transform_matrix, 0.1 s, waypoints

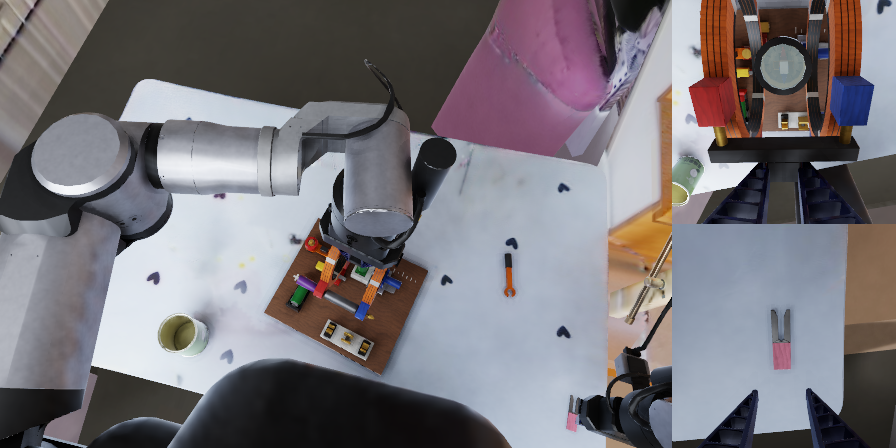R 197 -462 67, 1 0 -100, -10 -100 0, 38. L 344 1 255, 0 1 -100, -25 -97 -1, 22. Camera 140 -12 915, 36 8 -93, 23 -97 0
right matrix: 0.995 -0.096 0.006 0.197 -0.096 -0.995 0.002 -0.462 0.006 -0.002 -1.000 0.067; gripper: 0.038
left matrix: 0.969 -0.247 0.004 0.344 -0.247 -0.969 0.008 0.001 0.002 -0.008 -1.000 0.255; gripper: 0.022

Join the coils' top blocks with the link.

right matrix: 0.996 -0.094 -0.003 0.197 -0.094 -0.996 0.010 -0.462 -0.004 -0.010 -1.000 0.066
left matrix: 0.968 -0.252 -0.004 0.349 -0.252 -0.968 0.004 0.000 -0.005 -0.003 -1.000 0.254; gripper: 0.000
